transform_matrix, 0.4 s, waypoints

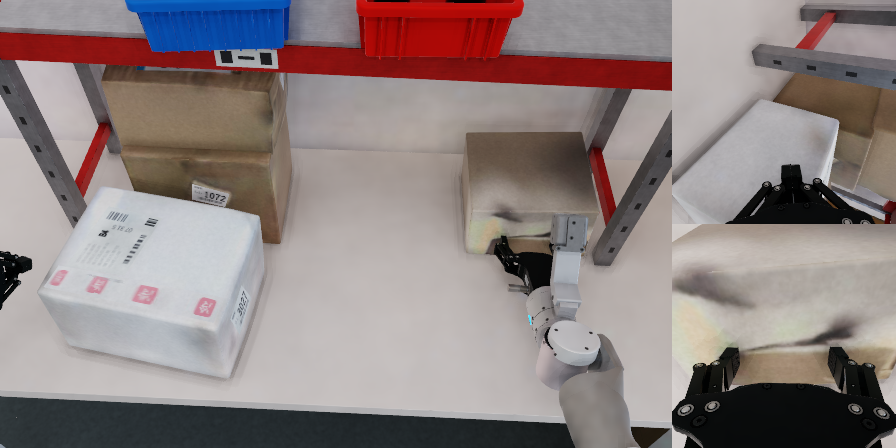R 720 -272 53, 94 1 -34, 1 -100 0, 72. L 560 457 141, 80 -37 -48, 49 -6 87, 0. Camera 107 -17 868, 61 5 -79, 9 -100 0
right matrix: 0.345 0.010 0.939 0.720 0.003 -1.000 0.010 -0.272 0.939 0.000 -0.345 0.053; gripper: 0.072
left matrix: 0.355 0.491 0.795 0.560 0.925 -0.063 -0.374 0.457 -0.134 0.869 -0.477 0.141; gripper: 0.000

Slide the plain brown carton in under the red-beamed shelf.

right matrix: 0.341 0.009 0.940 0.725 0.004 -1.000 0.008 -0.273 0.940 0.001 -0.341 0.056
left matrix: 0.346 0.498 0.795 0.555 0.928 -0.059 -0.367 0.457 -0.136 0.865 -0.483 0.117
